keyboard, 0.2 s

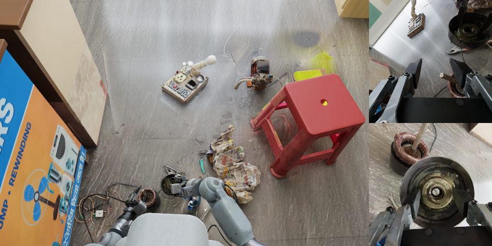R -45 1398 374, -59 76 27, -15 -43 89, 54. L -171 1327 326, 33 44 84, 63 56 -54, 49. Camera 1560, 1 89 46, 100 -2 0

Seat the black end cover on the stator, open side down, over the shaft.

R> a7 r16 w13 i7 q6 j7 x40 L> d11 r7 w7 k1 q2 l11
